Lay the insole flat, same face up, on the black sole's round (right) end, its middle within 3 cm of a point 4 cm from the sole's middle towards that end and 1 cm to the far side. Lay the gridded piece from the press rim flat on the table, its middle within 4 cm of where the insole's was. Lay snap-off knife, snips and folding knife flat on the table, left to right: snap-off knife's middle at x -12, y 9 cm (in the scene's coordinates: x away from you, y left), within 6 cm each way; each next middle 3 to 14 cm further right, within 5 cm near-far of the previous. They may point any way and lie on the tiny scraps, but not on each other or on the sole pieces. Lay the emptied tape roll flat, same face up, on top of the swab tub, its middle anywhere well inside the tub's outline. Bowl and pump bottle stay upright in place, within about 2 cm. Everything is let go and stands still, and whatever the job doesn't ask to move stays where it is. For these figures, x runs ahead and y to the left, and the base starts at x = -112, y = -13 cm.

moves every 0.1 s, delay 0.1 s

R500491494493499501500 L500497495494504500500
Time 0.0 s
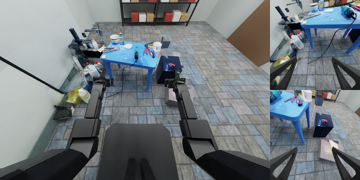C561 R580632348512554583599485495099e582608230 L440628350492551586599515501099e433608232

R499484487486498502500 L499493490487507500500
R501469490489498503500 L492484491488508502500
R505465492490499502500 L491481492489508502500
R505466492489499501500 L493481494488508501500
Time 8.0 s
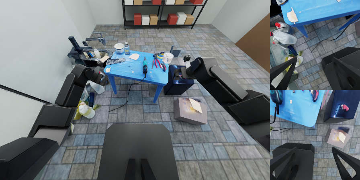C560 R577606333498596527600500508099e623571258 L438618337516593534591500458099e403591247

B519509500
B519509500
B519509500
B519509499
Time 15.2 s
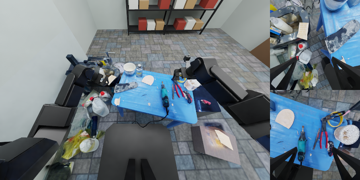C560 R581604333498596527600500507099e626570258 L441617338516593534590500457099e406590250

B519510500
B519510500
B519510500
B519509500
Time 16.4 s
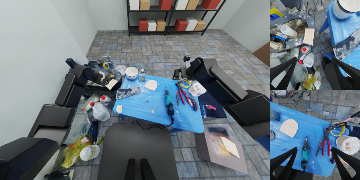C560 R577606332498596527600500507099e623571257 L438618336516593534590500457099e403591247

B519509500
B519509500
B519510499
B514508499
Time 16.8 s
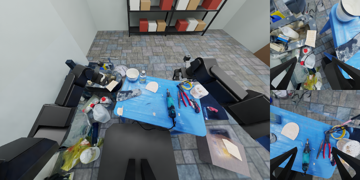C560 R578605335498596527600500507099e623571259 L439617340516593534590500457099e403591251

B510506500
B505504500
hold
hold
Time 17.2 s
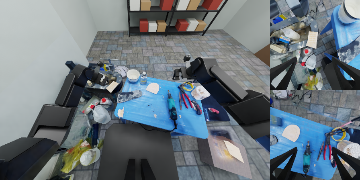C560 R580604332498596527600500508099e626570258 L441617336516593534591500458099e406590247

hold
R489507498499503500500
R479514495498507500500
R467519493497507501500e485504520
R467517493497506500500e486500523
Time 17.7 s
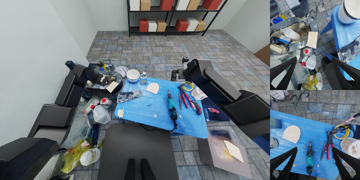C560 R576608331499597525600501498099e623572260 L441617336516593534591500458099e406590247

R469513496498505500500
R468515495498506500500
R468518493497507501500
R471518495497506500500
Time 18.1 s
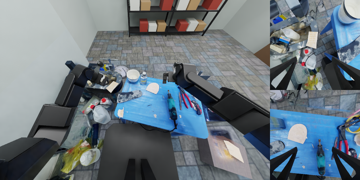C560 R564614328501598521599502487099e617573268 L441617336516593534591500458099e406590247

R473518496497507500500
R472518495497508499500e476503521
R472517495498508499500e475502521
R472517496498506499500
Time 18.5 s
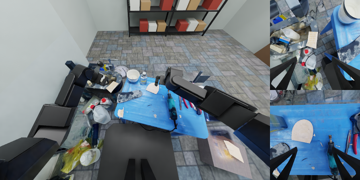C560 R553621326503598517597502474099e608576276 L441617336516593534591500458099e406590247

R472518494497507500500
R472520494496508500500
R483513497497505500500e483499512
R487513497498505500500e485498511
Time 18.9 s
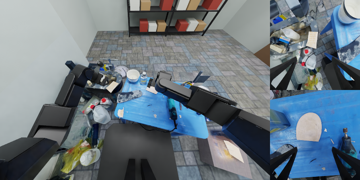C560 R542628323503599513593502464099e597579281 L441617336516593534591500458099e406590247

R490510501499507499500
R485512499498506500500
R486509496498503500500
R494510497
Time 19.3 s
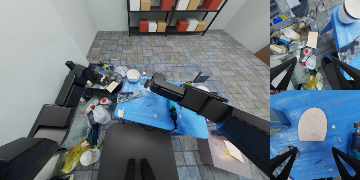C560 R537631324504599511590501457099e591579283 L441617336516593534591500458099e406590247

R498514497
R495514495
R494510498e496502500
R496508499e497500501
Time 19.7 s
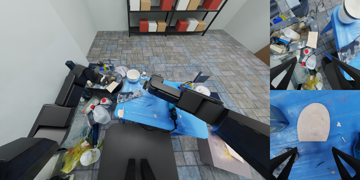C560 R536635323506599511590500456099e589582282 L441617336516593534591500458099e406590247

R498505501
R497506501
R495506500
R498504499
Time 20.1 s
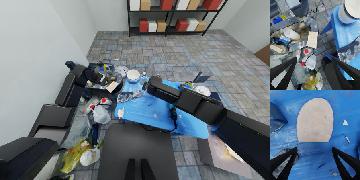C560 R535637323505599510590500456099e588583282 L441617336516593534591500458099e406590247

R500503498
hold
hold
hold
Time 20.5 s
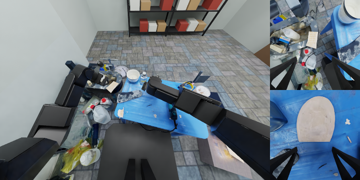C560 R535638323505599510590500456099e587583282 L441617336516593534591500458099e406590247

hold
hold
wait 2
R500504503
R501507506499501500500
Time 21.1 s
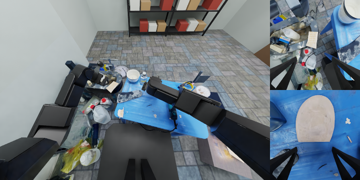C560 R535639323505599510590500456099e587584281 L441617336516593534591500458099e406590247

R501509503
R501508501
R501507500
R502505502
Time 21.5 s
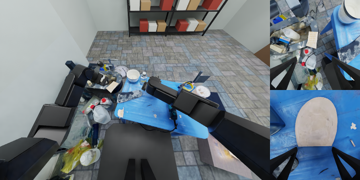C560 R535641325505599510589500455099e586585280 L441617336516593534591500458099e406590247

R503502505
R503501506
R503501506
R503501505
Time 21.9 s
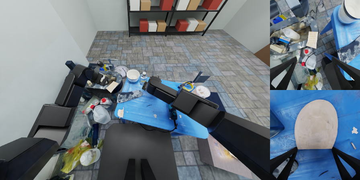C560 R536642326505599510589500455099e586586280 L441617336516593534591500458099e406590247

R504502504
R504502503
R505502503
R505502503
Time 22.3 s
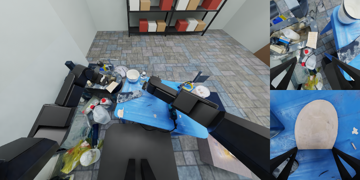C560 R535642326504599509589501455099e585586280 L441617336516593534591500458099e406590247

R505502503
R505502503
R505502503
R505502503
R505502503
R505502503
R505503503
R505503503
R505502503
R505503503
R505504503
R505504503
R505504504
R505504504500500499495
R505504504500500499495
R500500500500500500490 B500500500
R500500500500500500490
R499500500500499500490
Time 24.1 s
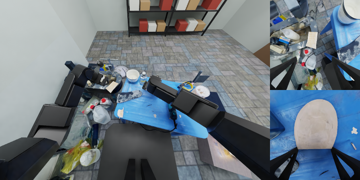C560 R535642326503600509589501454094e585586280 L441617336516593534591500458099e406590247

R499500500500499500490
R500500499500499500495
R500500499500500500495
R500491498500500500495
